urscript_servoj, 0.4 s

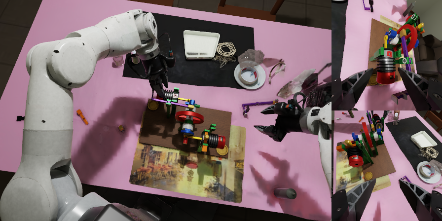R joints 4 -47 -12 -60 42 6 74, 519 -176 206, -2 54 -84, 100 5 1, 56. L joints -22 -64 71 -60 -94 15 -74, 451 188 167, -26 -53 -81, -82 -32 47, 61. Camera 152 -5 960, 28 17 -95, 53 -85 0
servoj([0.0614, -0.8155, -0.2109, -1.0543, 0.7270, 0.1025, 1.2954]) # right
rq_move(75) # right
servoj([-0.3856, -1.1137, 1.2347, -1.0407, -1.6366, 0.2612, -1.2962]) # left
rq_move(58) # left

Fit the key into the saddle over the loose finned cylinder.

rq_move(78) # right
servoj([-0.5249, -1.1081, 1.2587, -1.0903, -1.5732, 0.2710, -1.3687]) # left
rq_move(61) # left
